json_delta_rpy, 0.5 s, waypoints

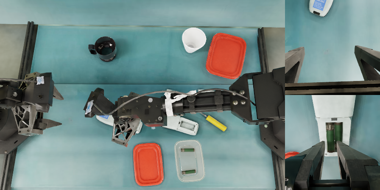R -3 47 38, 0 -1 -100, 95 -33 0, 15. L 10 240 157, 2 -46 -89, -100 -4 0, 66. Camera -144 7 835, 29 1 -96, 2 -100 0

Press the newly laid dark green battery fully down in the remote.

{"right": {"position": {"x": 0.0, "y": 0.8, "z": 12.7}, "rotation": {"roll": 0.1, "pitch": 0.0, "yaw": 0.5}, "grip": 0.22}, "left": {"position": {"x": 0.1, "y": 0.2, "z": 0.0}, "rotation": {"roll": -0.1, "pitch": -0.1, "yaw": -0.1}, "grip": 0.99}}
